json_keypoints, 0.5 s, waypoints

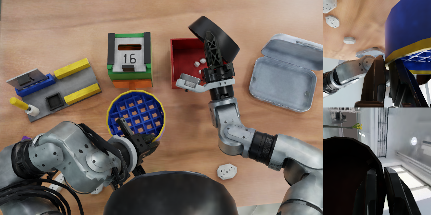R 394 -96 172, 94 18 28, -29 -1 96, 8. L 186 28 149, 33 -54 -77, 86 52 0, 6. Camera 113 16 689, 25 -1 -97, -4 -100 0
{"right": {"points": [281.1, -117.5, 137.7, 398.3, -96.1, 158.0, 390.3, -96.3, 185.0]}, "left": {"points": [146.3, 92.6, 241.8, 197.0, 34.5, 149.0, 175.1, 21.2, 148.9]}}

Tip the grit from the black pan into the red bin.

{"right": {"points": [274.3, -111.8, 124.0, 385.7, -84.8, 160.9, 377.4, -82.6, 178.9]}, "left": {"points": [146.2, 92.6, 241.8, 194.5, 33.0, 148.9, 177.4, 22.6, 148.9]}}
